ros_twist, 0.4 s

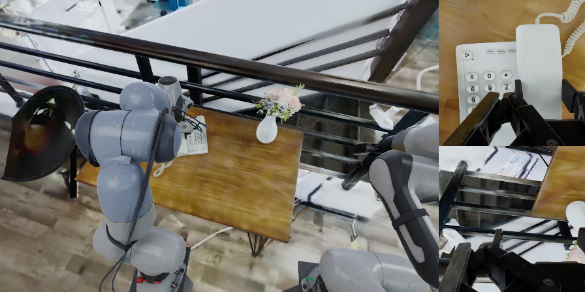R 345 -355 399, 47 2 -88, -1 100 1, 88. L 546 340 106, -2 -1 -100, -21 98 -1, 48. Camera -140 74 1064, 56 6 -82, 12 -99 0

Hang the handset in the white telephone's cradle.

right_twist: {linear: {x: 0.000, y: 0.000, z: 0.000}, angular: {x: 0.00, y: 0.00, z: 0.00}}
right_gripper: {position: 0.088}
left_twist: {linear: {x: 0.000, y: 0.001, z: 0.001}, angular: {x: 0.00, y: 0.00, z: 0.01}}
left_gripper: {position: 0.009}
